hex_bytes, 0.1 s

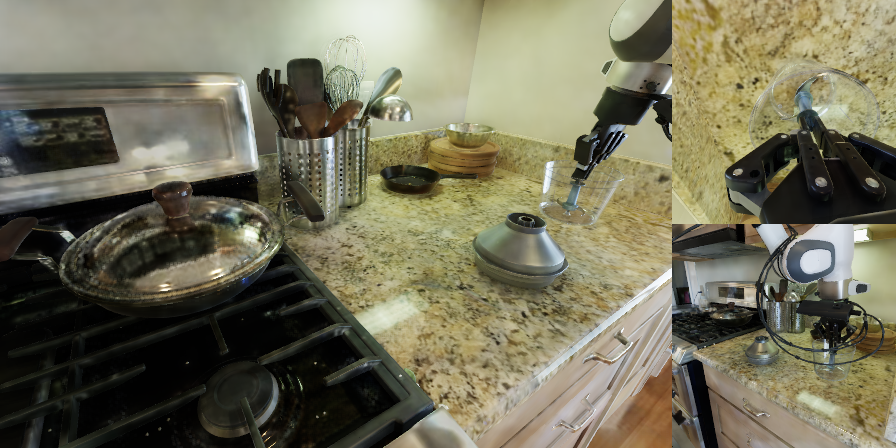R 498 222 641, -9 98 17, -88 0 -47, 12. Camera 317, 0 46 89, 100 1 0

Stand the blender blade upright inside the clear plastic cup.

8018007FA800800800FED
